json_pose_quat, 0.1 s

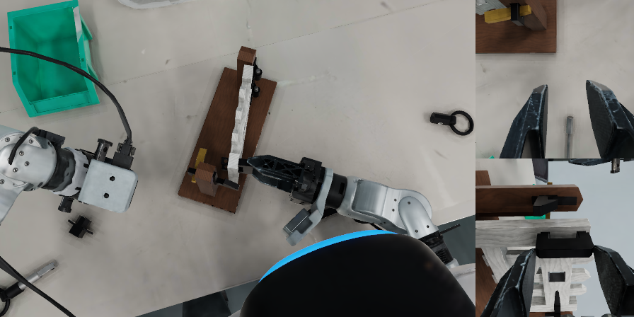R 231 -21 105, 57 82 0, 0 0 100, 45. L 250 157 130, -14 -46 -88, -81 56 -16, 27. Camera 91 48 675, 27 -8 -96, -30 -95 0
{"right": {"position": [0.231, -0.021, 0.105], "rotation": [0.212, 0.212, 0.673, 0.676], "gripper": 0.045}, "left": {"position": [0.250, 0.157, 0.130], "rotation": [0.170, 0.432, -0.868, 0.179], "gripper": 0.027}}

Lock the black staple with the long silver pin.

{"right": {"gripper": 0.000}, "left": {"position": [0.268, 0.194, 0.095], "rotation": [0.051, 0.436, -0.891, 0.117], "gripper": 0.026}}
